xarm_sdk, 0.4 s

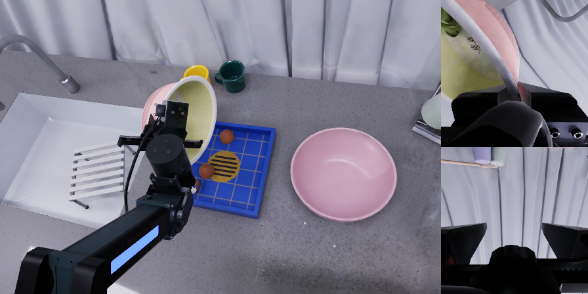R 248 -253 285, 100 -1 -5, 1 100 -1, 84. L 510 316 280, 83 52 -17, -29 68 67, 6. Camera 157 4 850, 44 24 -87, 11 -97 -21
right.set_servo_cartesian([248.0, -252.7, 285.0, -164.9, 87.0, -165.4])
right.set_gripper_position(850)
left.set_servo_cartesian([510.0, 316.1, 280.0, 104.5, 46.4, 132.7])
left.set_gripper_position(57)

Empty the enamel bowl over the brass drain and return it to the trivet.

left.set_servo_cartesian([510.6, 270.4, 294.2, 92.7, 26.7, 122.1])
left.set_gripper_position(0)
